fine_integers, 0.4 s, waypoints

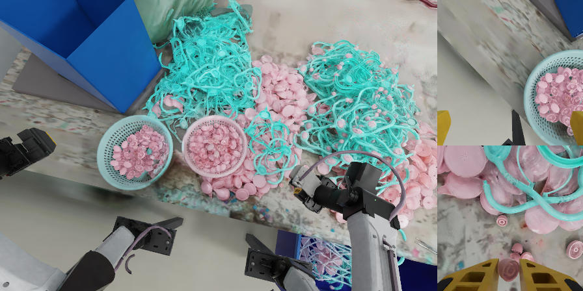R 259 -234 96, 22 36 -91, 91 -40 6, 14. L 160 450 310, 33 32 -89, 72 -69 1, 94. Camera 151 3 752, 27 6 -96, 22 -98 0
25887,-23434,9601,-24182,-15957,-5815,1407,15975,45047,30970,-26597,-11376,-6592,9400

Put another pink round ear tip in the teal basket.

25777,-15833,13414,-23854,-16272,-5836,728,15990,45036,30972,-26607,-11365,-6600,9400
